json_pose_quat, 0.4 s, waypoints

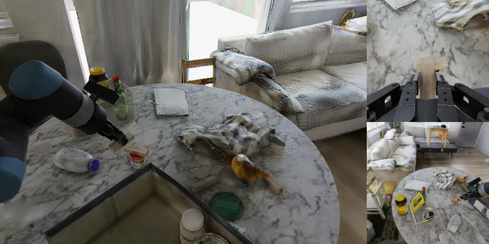R 475 -55 135, 54 -2 -84, -3 -100 0, 23. Camera 143 -511 572, 66 47 -58, 58 -82 0
{"arm": {"position": [0.475, -0.055, 0.135], "rotation": [0.006, 0.959, -0.013, 0.284], "gripper": 0.023}}

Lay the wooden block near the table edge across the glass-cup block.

{"arm": {"position": [0.514, -0.069, 0.119], "rotation": [-0.034, 0.951, 0.126, 0.281], "gripper": 0.012}}
